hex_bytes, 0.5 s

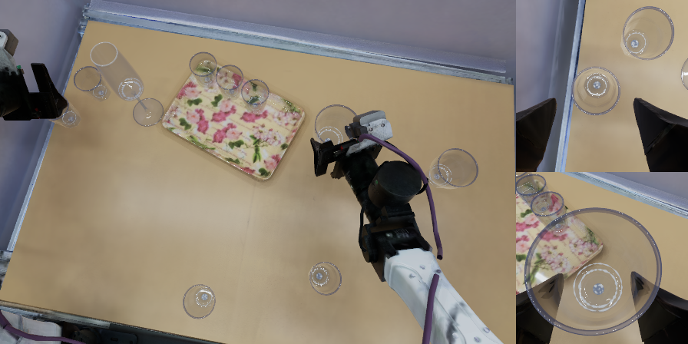R 147 613 228, -33 24 91, 94 1 33, 70. L -455 638 315, 0 73 68, 100 0 0, 82. Camera 757, 0 97 24, 100 0 0

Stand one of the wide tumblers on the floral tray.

82E69BA028D17E47C563680080080080080080000E
